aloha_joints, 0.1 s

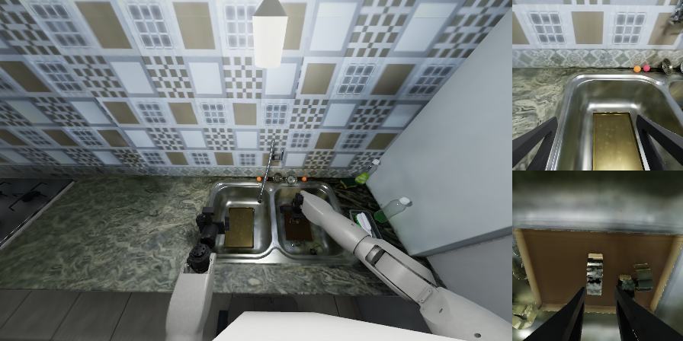R joints -29 -27 53 63 37 -24 66, 569 -188 -84, -1 1 -100, 100 1 -1, 33. L joints -30 3 2 -125 3 26 0, 454 237 193, 94 -1 -35, -1 -100 0, 89. Torso joints -100. Base. Camera 156 59 805, 67 0 -74, 1 -100 0
[-0.520, 0.053, 0.031, -2.179, 0.058, 0.450, 0.005, 0.99, -0.508, -0.464, 0.916, 1.094, 0.649, -0.426, 1.149, 0.36, -0.100, 0.000, 0.000, 0.000]

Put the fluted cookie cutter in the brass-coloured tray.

[-0.520, 0.053, 0.031, -2.179, 0.058, 0.450, 0.005, 0.99, -0.502, -0.471, 0.916, 1.108, 0.649, -0.437, 1.148, 0.38, -0.100, 0.000, 0.000, 0.000]
